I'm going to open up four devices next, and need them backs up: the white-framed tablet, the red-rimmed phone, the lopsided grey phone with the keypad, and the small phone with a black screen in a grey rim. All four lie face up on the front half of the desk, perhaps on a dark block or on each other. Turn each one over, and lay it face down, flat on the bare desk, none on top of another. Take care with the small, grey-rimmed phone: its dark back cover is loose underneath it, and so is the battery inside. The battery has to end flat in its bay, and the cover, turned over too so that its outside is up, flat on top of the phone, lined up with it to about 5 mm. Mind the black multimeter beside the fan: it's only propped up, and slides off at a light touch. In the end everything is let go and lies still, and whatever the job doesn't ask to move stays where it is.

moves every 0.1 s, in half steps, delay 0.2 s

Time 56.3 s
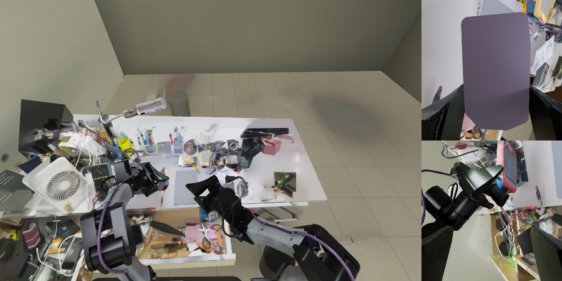C547 R477675348438524575528596492087 L439698371541563567565429527066

R600566451498512419500 L471532530499508562490
R608566460496510418500 L468530530499508562490
R610560464499508418500 L468528530500508564490
R612552476498504419500 L467528532500508564490
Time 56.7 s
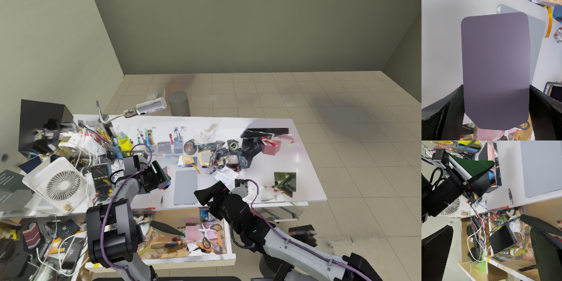C547 R488674341450534580550586495087 L438703376527571565583448522066

R614542483499502421500 L467526532501508565490
R613534488497500422500 L462524536504506565490
R616530494496500424500 L459520542506506567490
R615528495493498423500 L458528551509504555490
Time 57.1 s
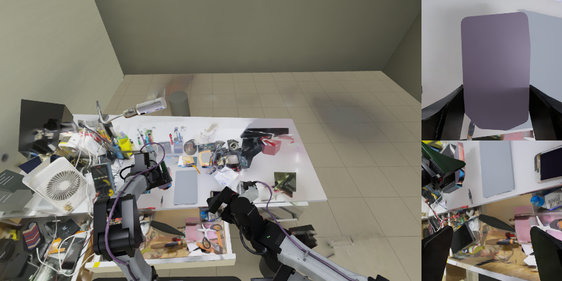C547 R503677337463545581573568495087 L437708378513578562594471516066

R615528495492496425500 L458538557510502545490
R612526498490492426500 L461540549511498534490
R610522500487490426500 L467536537511498526490
R603518512486486428500 L477520531512498519490
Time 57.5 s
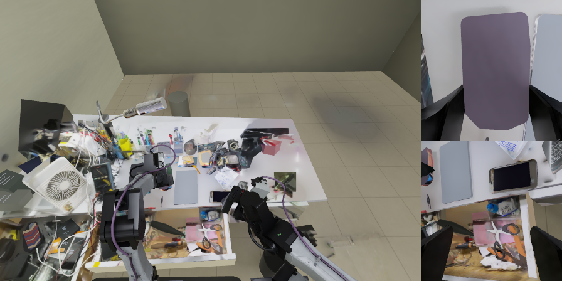C547 R518678338478553582589545494087 L435717382500580561599491511066

R592516520485482432500 L481520521510498516490
R562520513483482447500 L484520510504498513490
R548522515481482457500 L486520503501496513490
R542516521484482466500 L486520497498496510490
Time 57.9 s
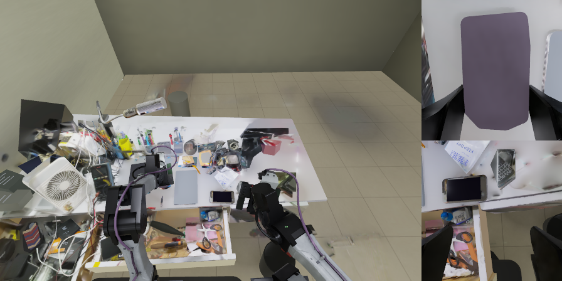C547 R534678343495558582598519493087 L433719386497576565599495511066

R532510519486486474500 L487520495498496510490
R515508507488486481500 L487520493497498511490
R497504500492486489500 L487520493497496511490
R494502497493490490500 L489520491496498510490
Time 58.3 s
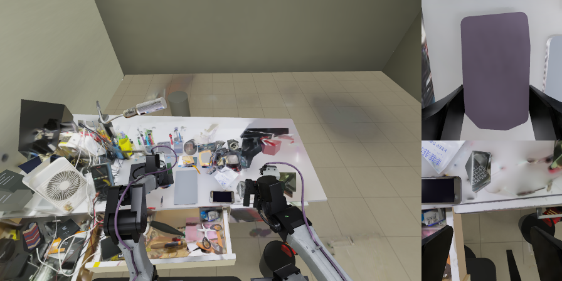C547 R541680346501562579600507494087 L433719387496575566599495511066

R496504496492492491500 L490518490494498506514
R497504497492494491500 L492518489494498503512
R500506497493496493500 L496516487493498501511
R502510493493496496500 L497516486492498500500
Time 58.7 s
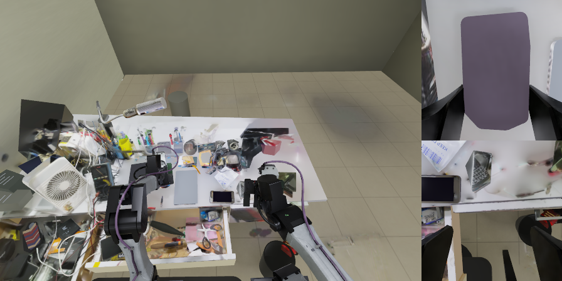C547 R541679347499562578600504498087 L432719388493574567599499511071

R500510492494498497500 L499516484492500500500
R499506493 L499516484492500500500
R500504497 L502510484493500498500
L502502484494500500500
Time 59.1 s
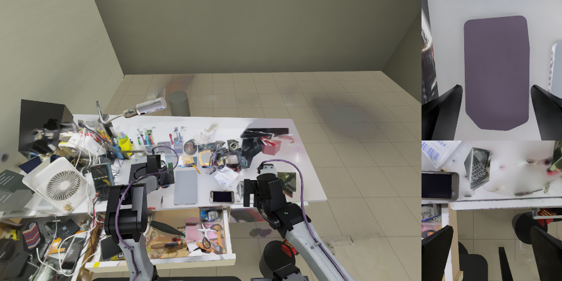C547 R541680347500564577600502499087 L432719388492574567599500511077

L502492484497500500500
L502482484500500500500
L500470483503498500500
L503456483506500500500
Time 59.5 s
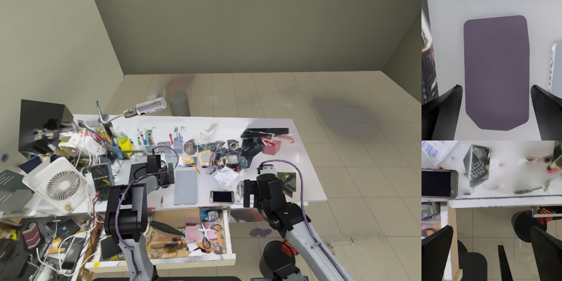C547 R541680346500565576600501499087 L432720388492573567599500511077

L502440484508500500500
L500424492513500499500
L510400499516504499500
L521376505518508499500
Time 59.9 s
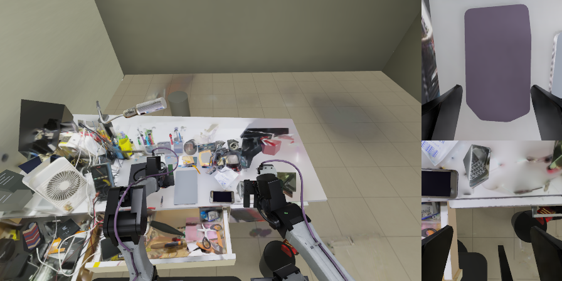C547 R541680346500565576600501499087 L432719385492574566599500511077

L545380504521524499508
L566394503523538498508
L585412502524550496505
L592432495521558493500
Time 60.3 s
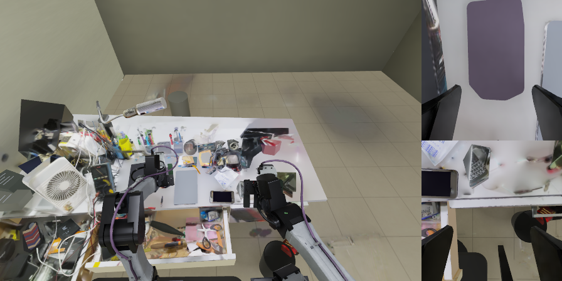C547 R541680346500565576600501499087 L433712382493574567600501508082

L592440492523562492500
L592436498524562491500
L595430501529564489500
L596424505531564489500
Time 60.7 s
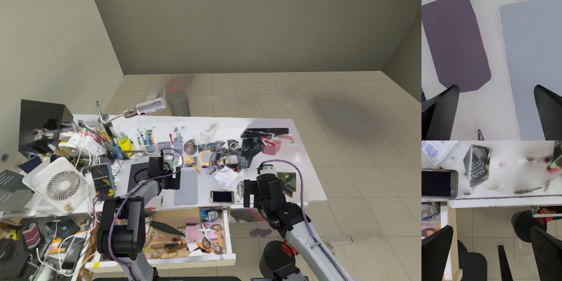C547 R541680346500565576600501499087 L444712379510574567599500485084

L598424504534564489500
L598424504534564489500
L598422504534566489500
L598422504534566487500
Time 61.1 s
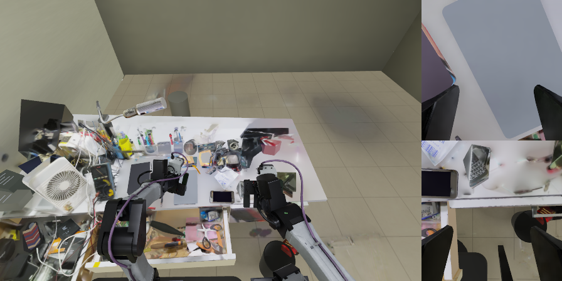C547 R541680346500565576600501499087 L455712375529572562592497460084

L598424501534566487500
L598428498531564487500
L598432495529564486500
L596434494527564485500
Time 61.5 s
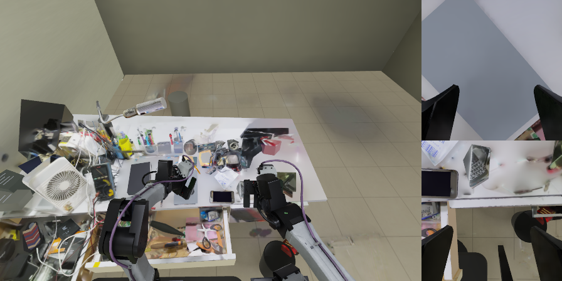C547 R541680346500565576600501499087 L466711373548568556577498437084

L595438492524564485500
L595442492522566485500
L596448488520566486500
L595448484519566485500
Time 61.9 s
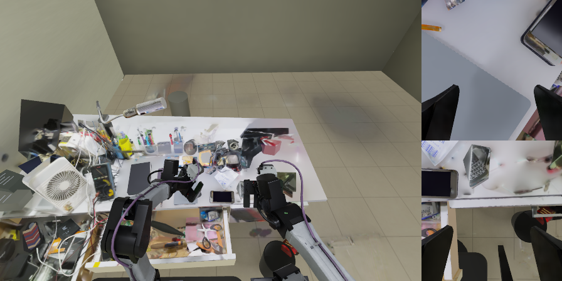C547 R541680346500565576600501499087 L477709370563564545558501418084

L594450479519564485500
L592450478517564483500
L587452478516558485500
L580454479513552485500
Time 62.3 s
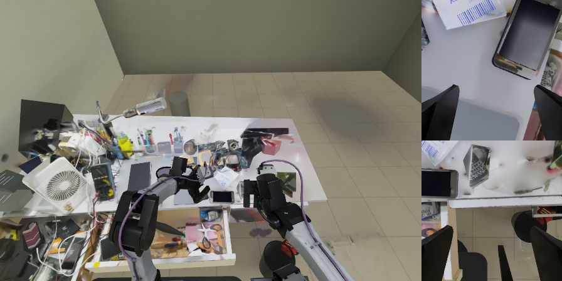C547 R541680346500565576600501499087 L488709368574561528533504406084

L568454479512544483500
L557454484509536483500
L547458488507528485500
L541460491507522485500
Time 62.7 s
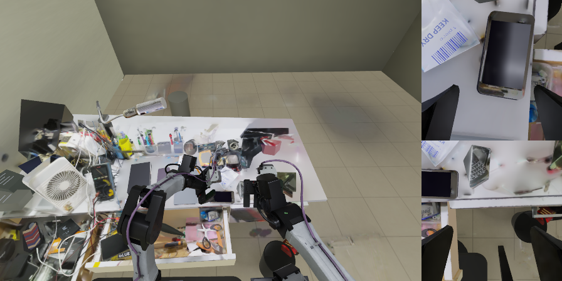C547 R541680346500565576600501499087 L497709366579560513512506401084

L540462492507518485500
L538462494506516483500
L538464494505514485500
L538466497505514485500
